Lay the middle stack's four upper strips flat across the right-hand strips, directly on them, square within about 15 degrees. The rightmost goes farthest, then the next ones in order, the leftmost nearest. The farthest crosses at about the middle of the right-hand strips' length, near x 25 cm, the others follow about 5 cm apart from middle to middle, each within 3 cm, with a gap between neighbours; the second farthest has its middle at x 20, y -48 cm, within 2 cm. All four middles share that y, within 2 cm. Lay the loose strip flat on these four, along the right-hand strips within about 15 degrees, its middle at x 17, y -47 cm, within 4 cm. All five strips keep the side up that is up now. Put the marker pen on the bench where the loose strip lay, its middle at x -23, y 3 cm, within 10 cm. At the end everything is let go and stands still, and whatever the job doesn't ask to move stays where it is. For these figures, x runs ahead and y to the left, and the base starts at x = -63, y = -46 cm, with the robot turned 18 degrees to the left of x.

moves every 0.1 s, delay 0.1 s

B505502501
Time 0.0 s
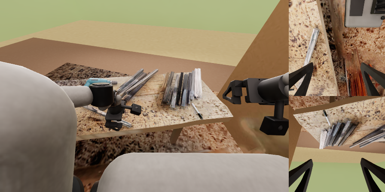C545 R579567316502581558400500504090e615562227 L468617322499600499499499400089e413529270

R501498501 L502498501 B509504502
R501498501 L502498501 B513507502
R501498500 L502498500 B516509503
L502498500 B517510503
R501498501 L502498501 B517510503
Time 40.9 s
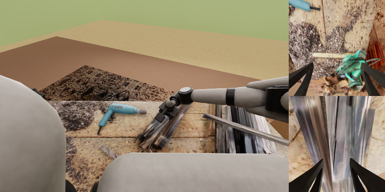C546 R536651346500600498426501567048e590551294 L397584302499600500498500400089e421501222

R500516503
R497516502
R497515503
R498511504
R498509504
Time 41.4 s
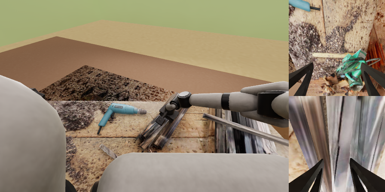C546 R537659346501600498426502567048e588556294 L397584302499600500498500400089e421501222

R497504503501499500460
R498500503501499500460
R499498504501499500466
R499498504501500500471
R499498503501500500471
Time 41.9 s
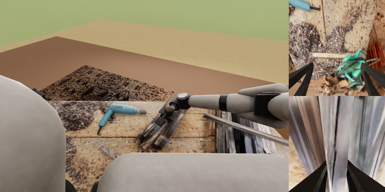C546 R536661346500600499426501567030e587556294 L397584302499600500498500400089e421501222

R499498503501500500471
R499490503
R499482504
R498468503
R500457507
R501463507
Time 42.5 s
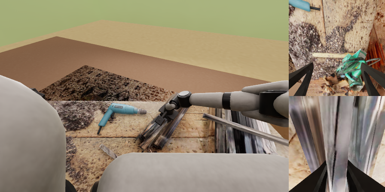C546 R535652345499600498425501566030e589553294 L397584302499600500498500400089e421501222

R502475507
R501488504
R500493503
R499494503
R499495503
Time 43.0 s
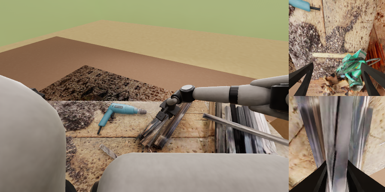C546 R536647346500600499425501566030e591548293 L397584302499600500498500400089e421501222

R499495503
R499495504
R499495504
R499495504
R499495504
R499495504
R499496503
R499497503
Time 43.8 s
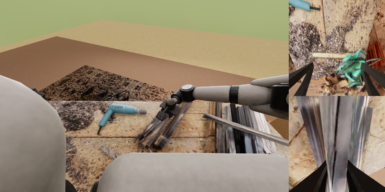C546 R536647347500600499425501567030e591548293 L397584302499600500498500400089e421501222

R498498501
R499498501
R499498501
R499498501
R498498501
R498498501
R499498501
R499498501
R499498501
R498498501
R505498500500502500490
R512498499500504500490
R529499495500509500490
R543500492500513500490
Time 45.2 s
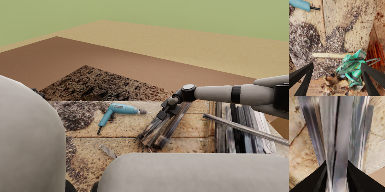C546 R540646346500600498429501571030e595546290 L397584302499600500498500400089e421501222

R559500488500518499490
R568501486500521499490
R572501485501522499490
R572501485501522500490
R570501483500522500490
